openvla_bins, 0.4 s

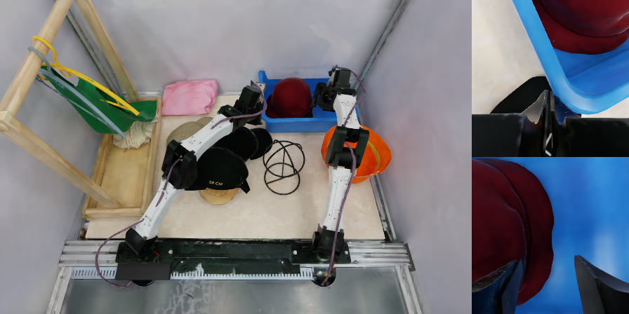R 374 -237 1182, -8 -21 98, 97 23 12, 60. L 99 -168 1095, 45 -28 85, 89 26 -39, 0. Camera 983, -2 -50 -87

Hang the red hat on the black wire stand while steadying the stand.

132 138 133 117 118 168 227 128 128 128 128 128 128 0
